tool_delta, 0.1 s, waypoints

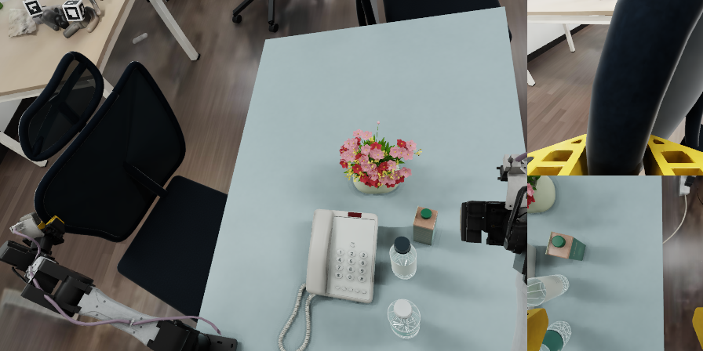R 190 656 234, 7 88 47, 98 2 -18, 94. L -1046 867 485, -23 24 94, 97 6 22, 30. Camera 974, -28 82 49, 95 33 0

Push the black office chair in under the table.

R500500500500500500500 L501515502496497493470
